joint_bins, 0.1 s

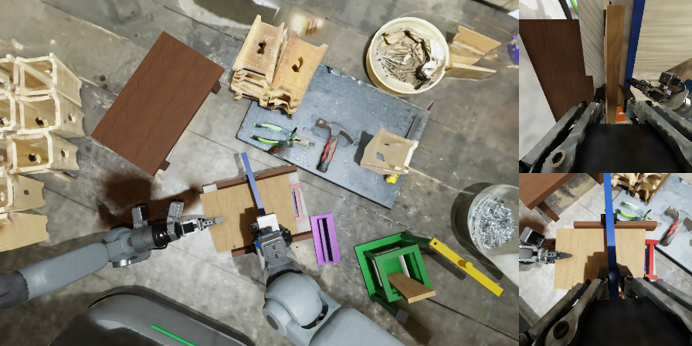R joints 14 47 -94 111 96 -18 32, 385 -71 195, 32 29 -90, 67 -74 0, 14. L joints 60 -59 33 -55 -110 7 61, 337 36 128, 62 -79 3, -1 2 100, 21. Camera 423 -39 1003, 8 4 -100, 41 -91 0

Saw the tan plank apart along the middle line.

125 126 130 128 125 127 128 0 128 128 128 128 128 128 128 58
